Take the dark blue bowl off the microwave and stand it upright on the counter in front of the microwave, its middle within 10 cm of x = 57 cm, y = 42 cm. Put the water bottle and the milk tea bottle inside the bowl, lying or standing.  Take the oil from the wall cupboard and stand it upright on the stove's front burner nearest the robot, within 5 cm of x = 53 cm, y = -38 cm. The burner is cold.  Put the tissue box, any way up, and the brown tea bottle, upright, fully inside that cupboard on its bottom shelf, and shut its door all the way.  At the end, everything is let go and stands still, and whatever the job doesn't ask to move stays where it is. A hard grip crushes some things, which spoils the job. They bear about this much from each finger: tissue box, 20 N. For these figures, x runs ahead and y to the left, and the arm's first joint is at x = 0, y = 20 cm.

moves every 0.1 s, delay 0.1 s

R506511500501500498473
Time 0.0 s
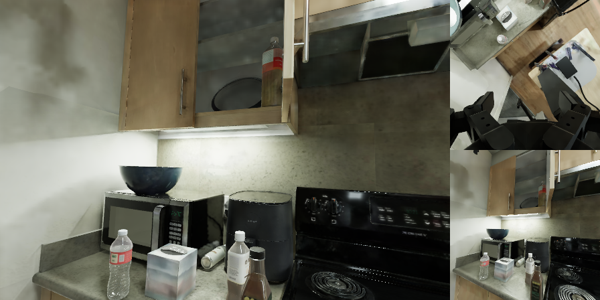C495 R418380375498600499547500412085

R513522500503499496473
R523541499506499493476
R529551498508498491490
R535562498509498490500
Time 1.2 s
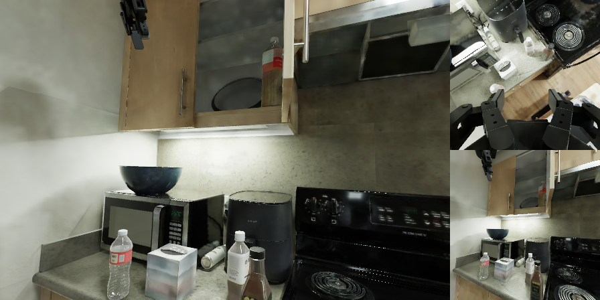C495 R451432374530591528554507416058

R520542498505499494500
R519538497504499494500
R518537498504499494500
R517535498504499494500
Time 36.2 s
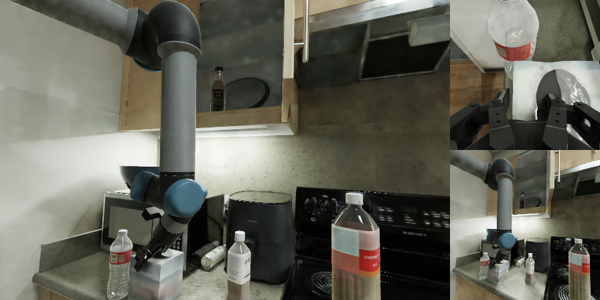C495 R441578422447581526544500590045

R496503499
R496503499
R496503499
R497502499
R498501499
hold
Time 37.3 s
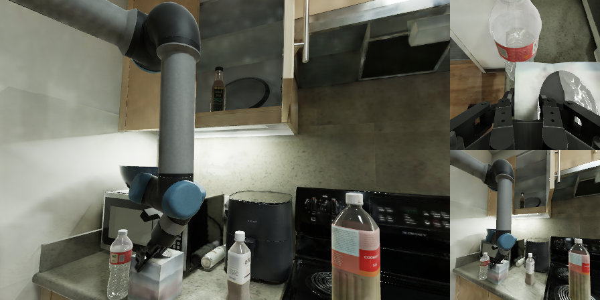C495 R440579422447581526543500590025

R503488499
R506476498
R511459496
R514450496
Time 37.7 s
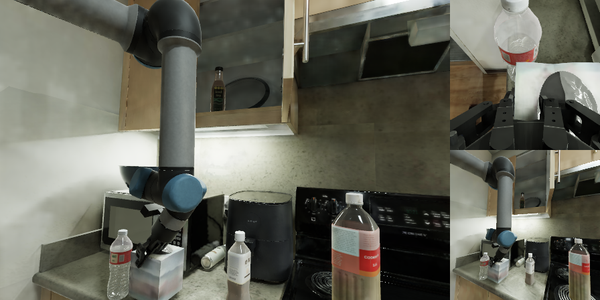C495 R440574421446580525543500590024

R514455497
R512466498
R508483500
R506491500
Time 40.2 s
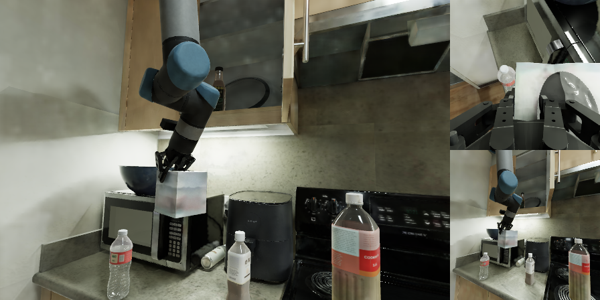C495 R456507420461581544576500565024

R504441511500533500500
R504443511500533500500
R503443511501532500500
R503443510501532500500
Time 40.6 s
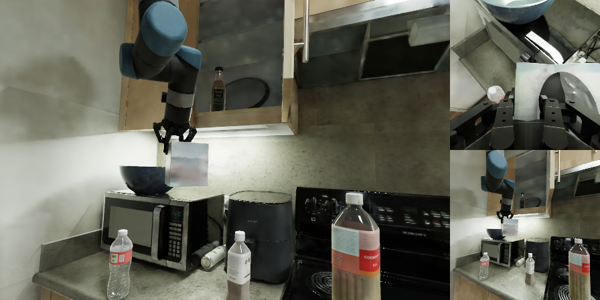C495 R458486424483581556596500529024

R503443510500533500500
R507440511500533500500
R510438511500533500500
R520434512500530500500
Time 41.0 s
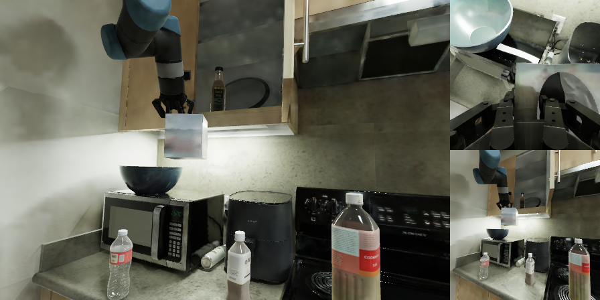C495 R460467427505581559600500492024

R526433512500528500500
R537435513500522500500
R542439512501518500500
R551445512500510500500
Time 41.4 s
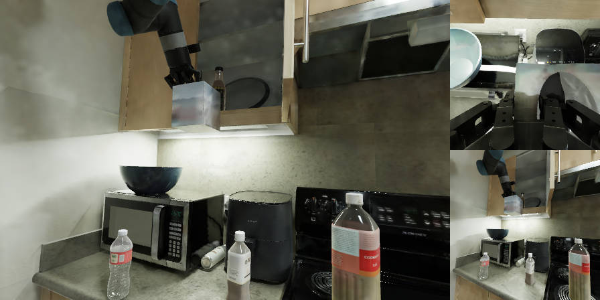C495 R473441431525581553591500458024

R555448511500506500500
R560453510
R561455510
R563457511501499500500
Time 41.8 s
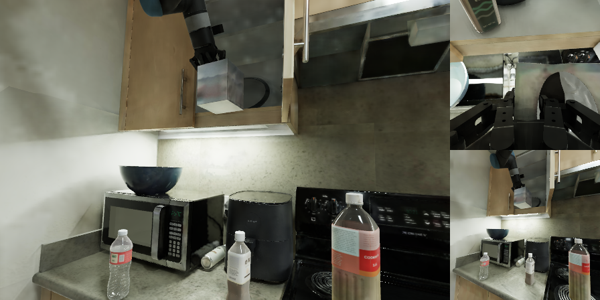C495 R494423435527581551588500453024

R563458513
R556470522500498500500
R549480530
R532495531
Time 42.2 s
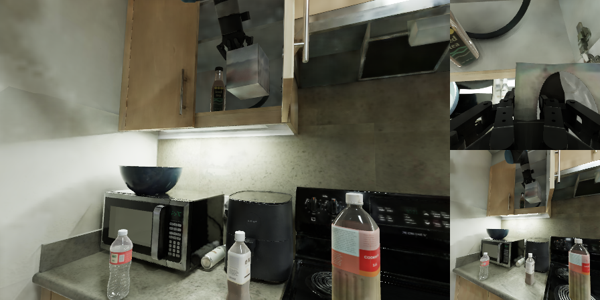C495 R516410442527581552589500455024

R519502526
R505507515
R501505508
R498504502
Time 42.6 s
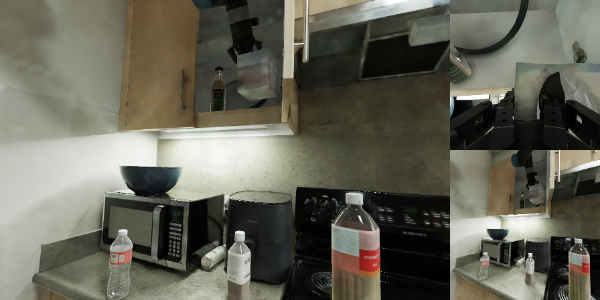C495 R521410448527581552589500455024

R498504502
R499503501
hold
hold
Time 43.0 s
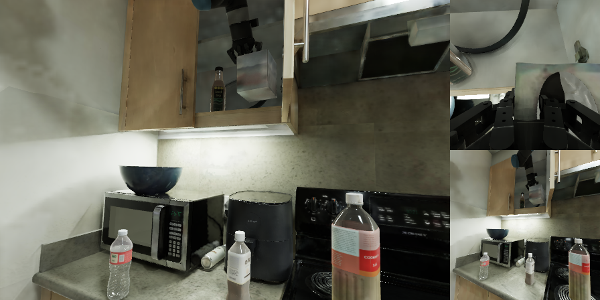C495 R520411448527581552589500455024

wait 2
R505500511
R511501521
R518501533
R520502536
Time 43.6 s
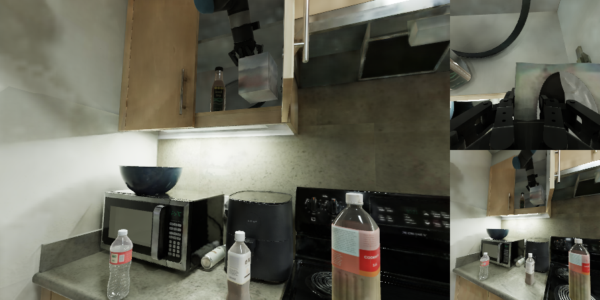C495 R524411454527581552589500455024

R521502540
R521502540
R521502540
R521502539
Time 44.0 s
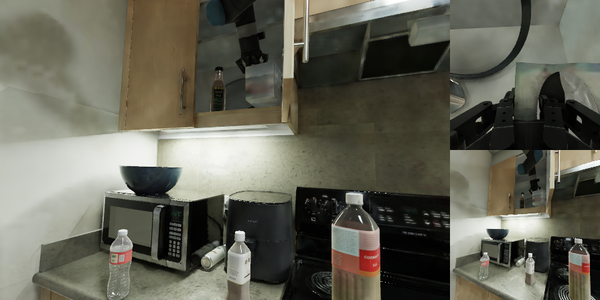C495 R531411469527581552589500455024

R519503536
R517504532
R511508520
R506511511
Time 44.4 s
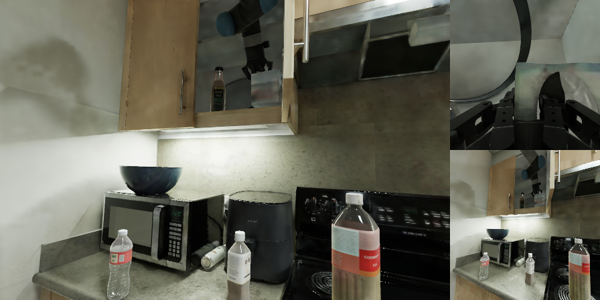C495 R537412480527581552589500455024

R501509503
R501503502
hold
hold
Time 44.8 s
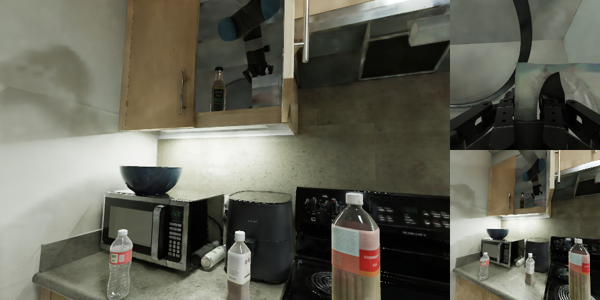C495 R538415482526581552589500455024

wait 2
R500501499500500500540
R500501499500500500540
R500500499500500500539
R500499500500500500528
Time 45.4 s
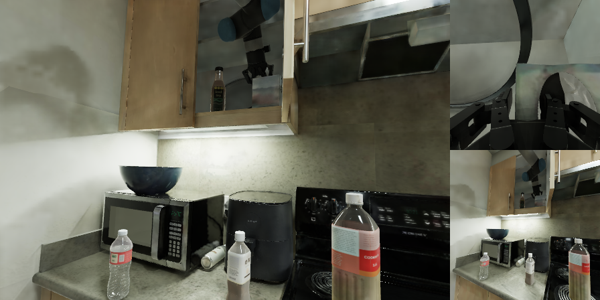C495 R538415482526581552589500455044

R498490494505500498516
R495480488509500495505
R491472481513500494500
R490470479513500493500
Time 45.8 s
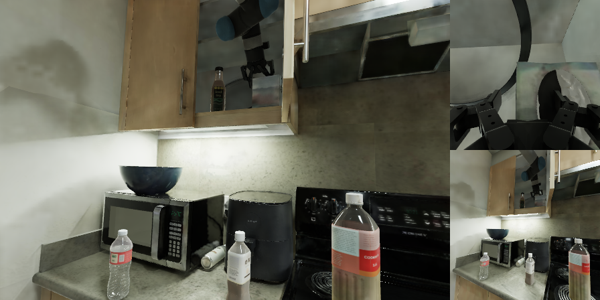C495 R536411478530575559589500455066

R486474469510501495500
R482479461506501496500
R478482453504502498500
R477481450504502498500
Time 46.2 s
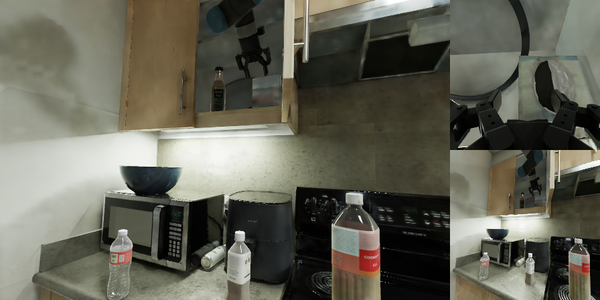C495 R530404466534568565589500454066

R482484458504502498500
R486487468503501498500
R494492485
R497494492
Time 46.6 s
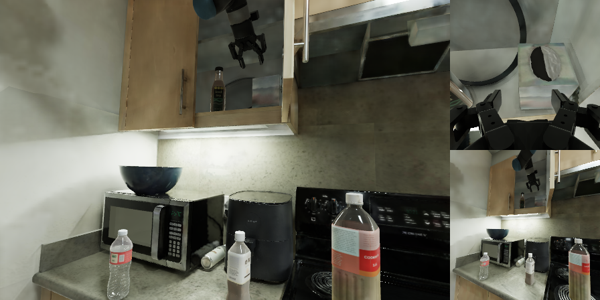C495 R524400454536565567588500453066

R501496499
R500497498
R500496499
R500497499
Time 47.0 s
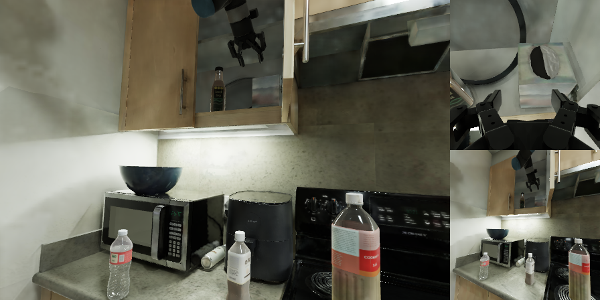C495 R524400454536564567588500452066

R500497499
R500498499
hold
hold
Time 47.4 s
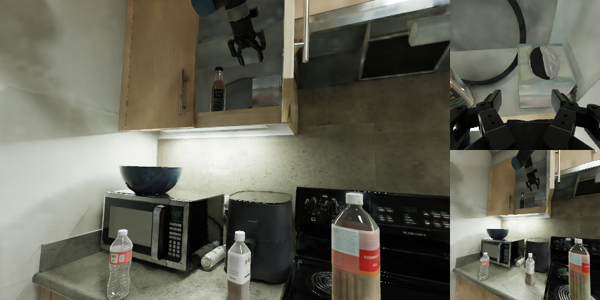C495 R524399453537564567588500453066

hold
R496498489501502503479
R492497479502505505479
R484494460504509509481
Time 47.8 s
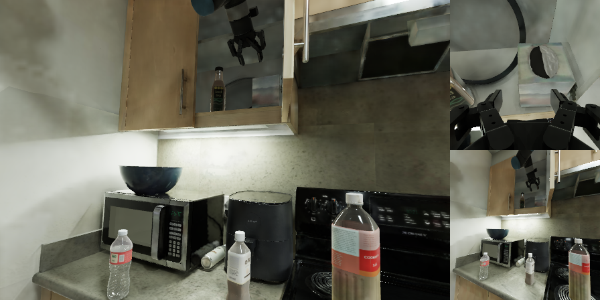C495 R523399450536564567587503450049

R480492450505511511500
R475490438507513514500
R474489435507514515500
R473490432507515515500
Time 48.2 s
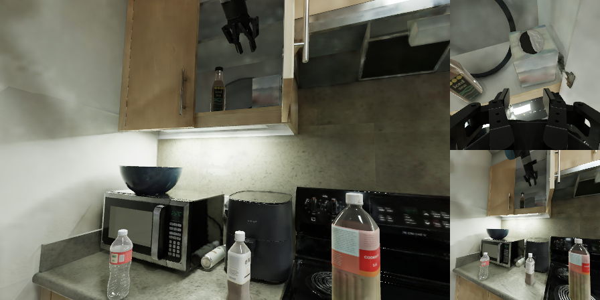C495 R515395430536565567577520439045

R474490432507515515500
R477490431508515516500
R481490431508515517500
R487490430509515518500
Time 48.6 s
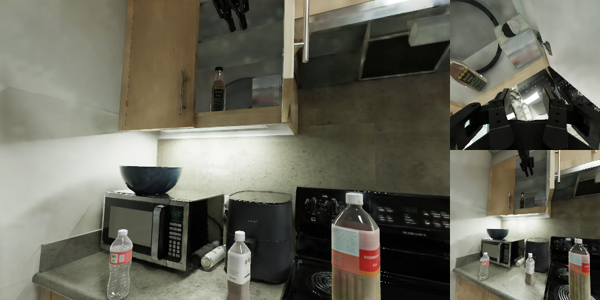C495 R507392408536566566561537430045

R491491429509515519500
R499491428510515520500
R504491428510515521500
R512492429511515522500
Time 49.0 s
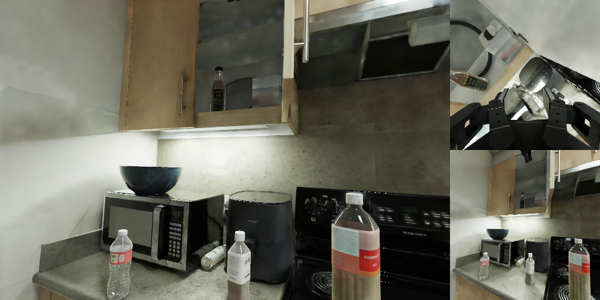C495 R505388379532566568532560426045

R515492430511514522500
R520492430511513523500
R522491431510513523500
R530492436508509520500
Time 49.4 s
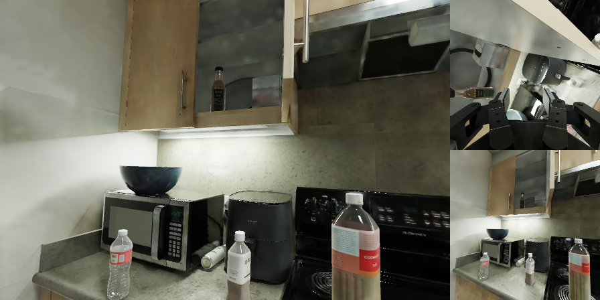C495 R510385356526565571504573432045

R537494442506505517500
R547497456503496510500
R552499467502491506500
R549502488500489501500
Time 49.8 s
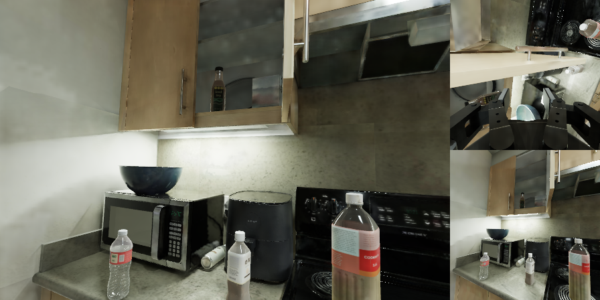C495 R524383337516564575488577437045

R541502501500492501500
R531503523500496500500
R527502535
R519503536
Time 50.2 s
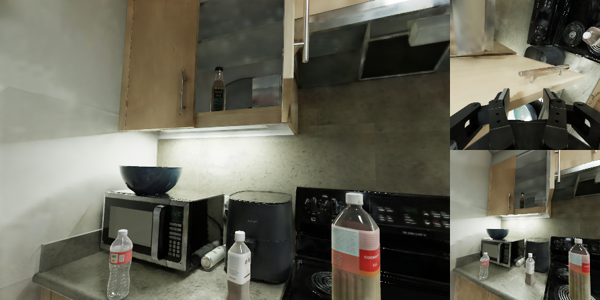C495 R539383340510564576493577436045

R515502528
R507502514
R504502508
R501502502
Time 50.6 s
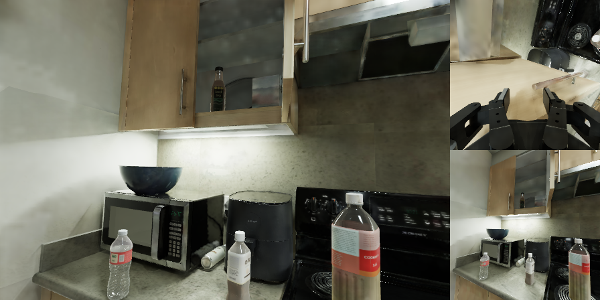C495 R543383347510564576493577436045

R501502502
R500502501
R500502501
R500502501
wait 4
R491500505
R482500509
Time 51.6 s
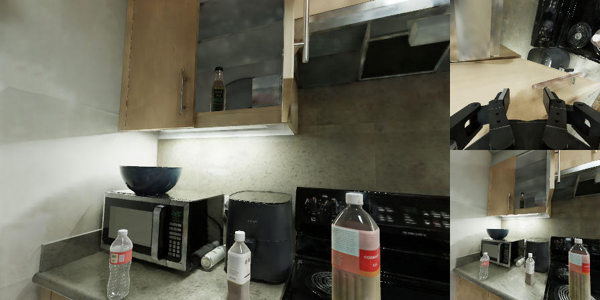C495 R543383348509564576493577436045

R474500513
R473499513
R472499514
R472498514
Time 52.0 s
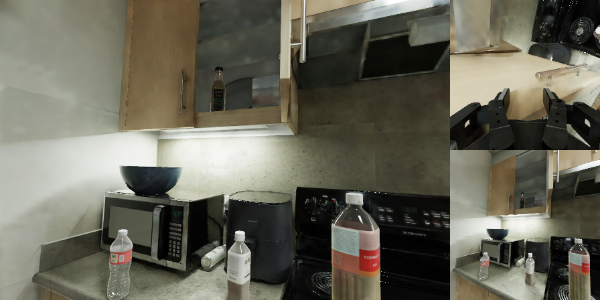C495 R533384352509564576493577436045

R466498518500501500500
R461498521500502500500
R452498527500503500500
R448498531500504499500
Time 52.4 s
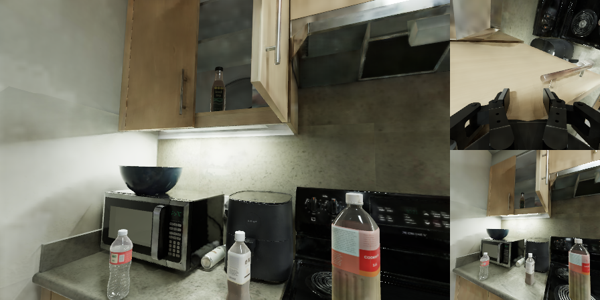C495 R520384359510564576491577436045

R446498536500504499500
R447498537500504500500
R449499539500504500500
R450499540500505500500
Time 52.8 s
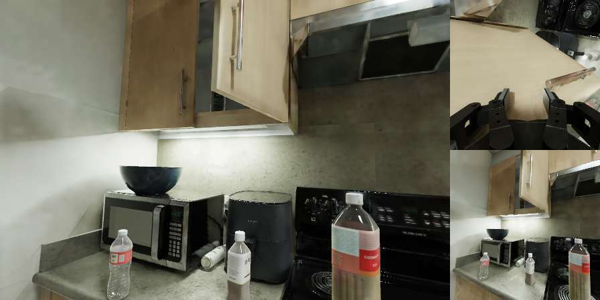C495 R501383373514564575488577437045

R453499543500505500500
R454499544500505500500
R457500547500504500500
R459500549500504499500
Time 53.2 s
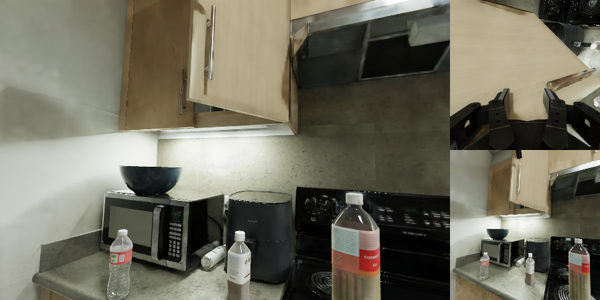C495 R485383389519564575484577438045

R464499553499504500500
R467500554499505500500
R471501556500505500500
R474501557500504500500
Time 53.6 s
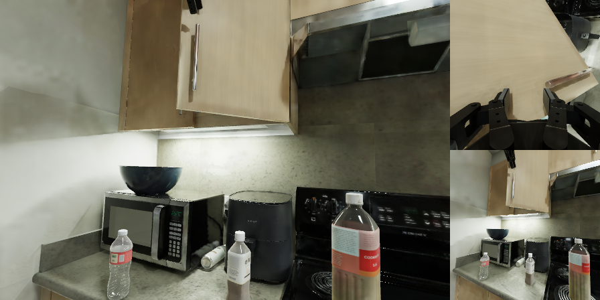C495 R473383408523564573481576439045

R479500559500504500500
R483499560500504500500
R487499561500505500500
R490499562500504500500
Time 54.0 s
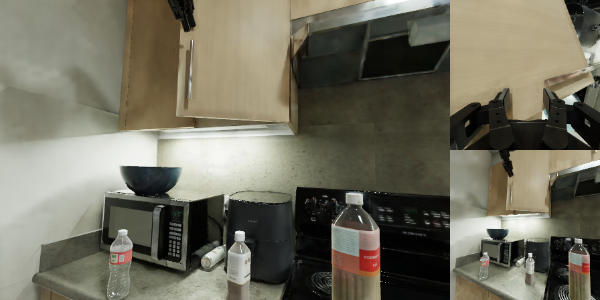C495 R466383430527564572478576440045

R495499563500504500500
R499500563500504499500
R503499560500505500500
R504500556500504500500
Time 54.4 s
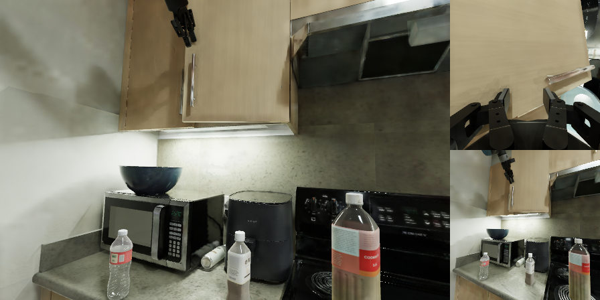C495 R465383453531565570475576441045

R506499548501504500500
R507500543500503499500
R507500530
R505500522500502500500
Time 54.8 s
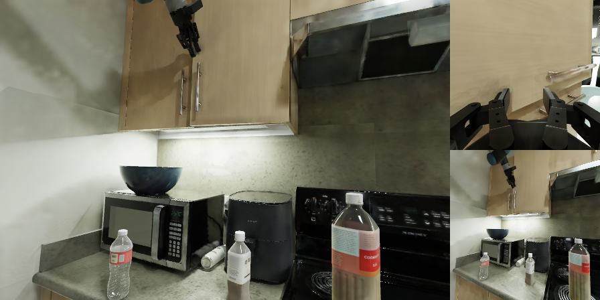C495 R467383469533564569473577442045

R503500511
R503499507
R503500504
R503500504
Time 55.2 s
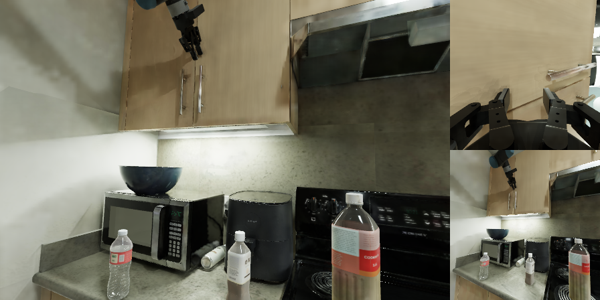C495 R468383472534564569472577443045

R502500503
hold
hold
hold
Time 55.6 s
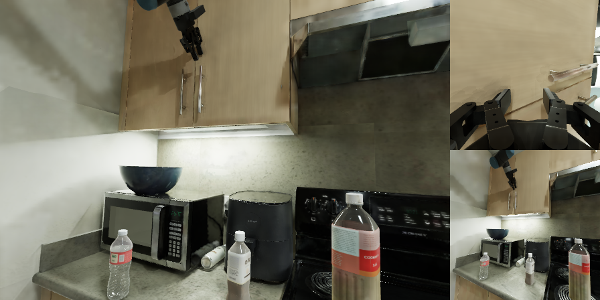C495 R469383473534564569472577442045

R492503491
R484505481
R471511469499500500500
R464515464
R459531472496499502500
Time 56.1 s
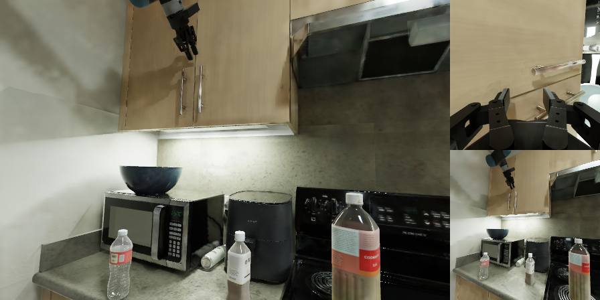C495 R462387466534565568471576442045

R459543484493499504500
R460556497490498505500
R460562501489498505500
R460566505488498505500
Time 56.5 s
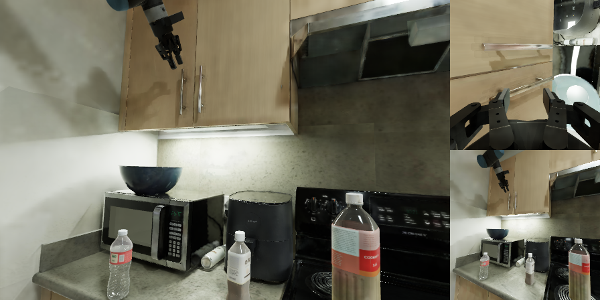C495 R446406461529574561469568433045

R460566505487498506500
R460567505487498506500
R461567505488498506500
R461567505488499505500
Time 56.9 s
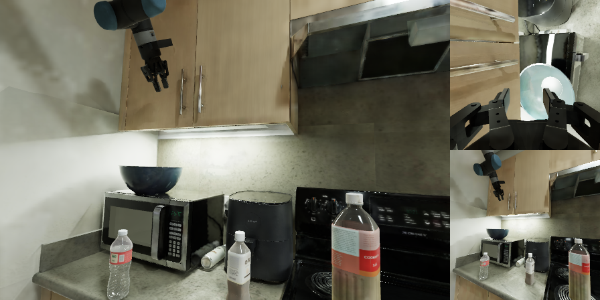C495 R431430463521584549466554423045

R461566505488498505500
R461565505487498505500
R461566505487498505500
R462567506488499505500
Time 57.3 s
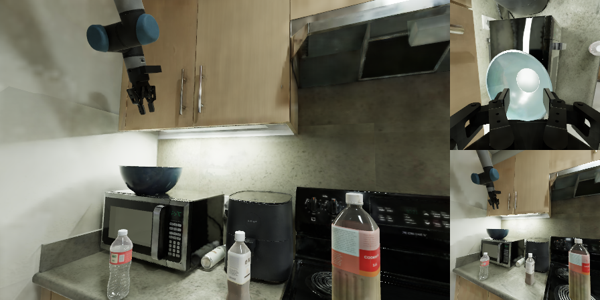C495 R417454465515592536465539415045

R464567507489498504500
R469568510491499504500
R473570512493499503500
R481567514496500502500
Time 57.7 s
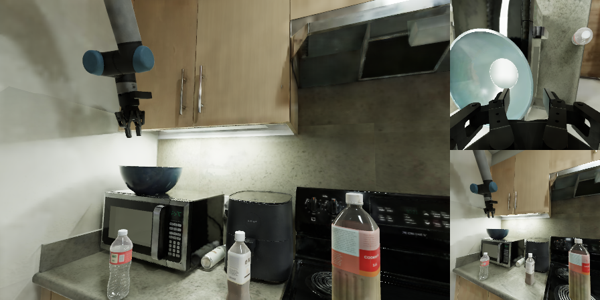C495 R405479469510596524464526410045

R486561514
R493544511
R495532508
R498515504
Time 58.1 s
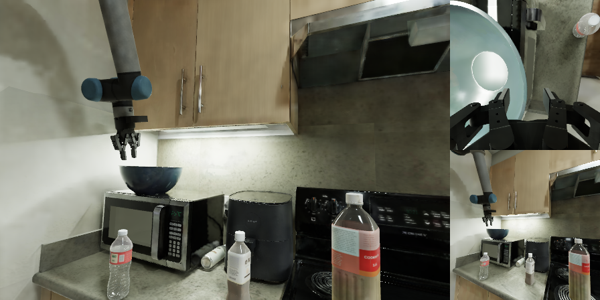C495 R402497473509597523464525410045

R499506502
hold
hold
R501507502
R502515504
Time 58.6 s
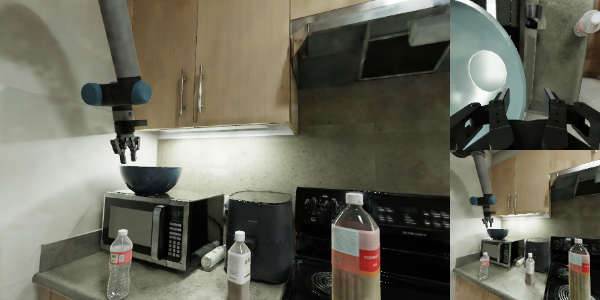C495 R401499473509597523464525410045

R503524506
R504526507
R504523506
R504519505
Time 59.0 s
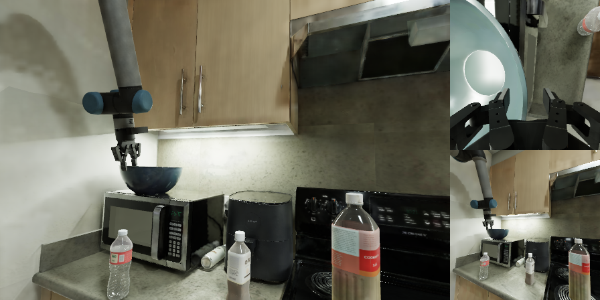C495 R402508476509597523465525410045

R503510502
R502505501
R502500500
R502500500
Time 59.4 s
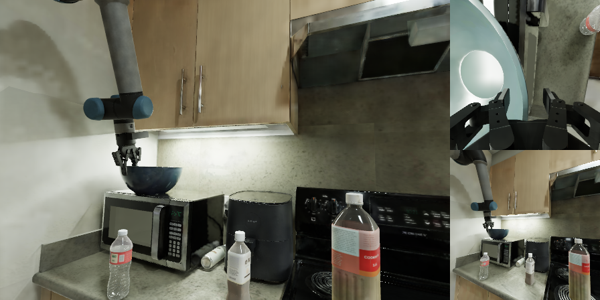C495 R403510477509597523465525410045

R502500500
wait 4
R500500500499500500460
R500500500499500500460
R500500500500500500460
R500500500500500500472
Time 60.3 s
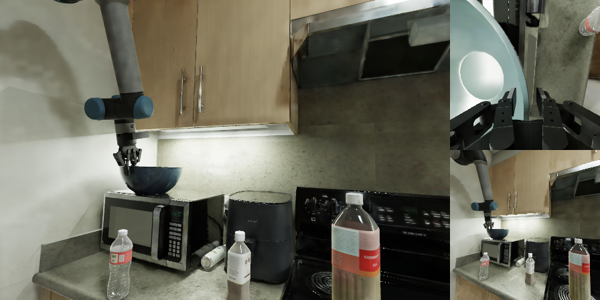C495 R403510477509597522464524410014

R500500500500500500487
R500501499499500500493
R499490496500500500494
R498480494500500500494
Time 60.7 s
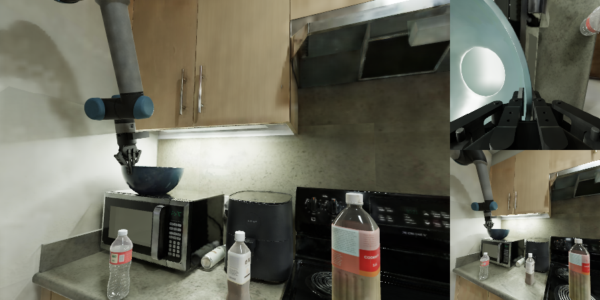C495 R403510477509597523465524410006

R492476486
R487479481500500500495
R475487467501500500495
R468492459502500499495
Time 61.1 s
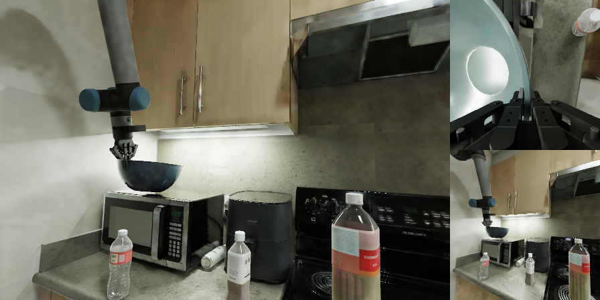C495 R400504470509597522464524410005

R460496449
R458495447503500499495
R456495445
R456496445503499499495
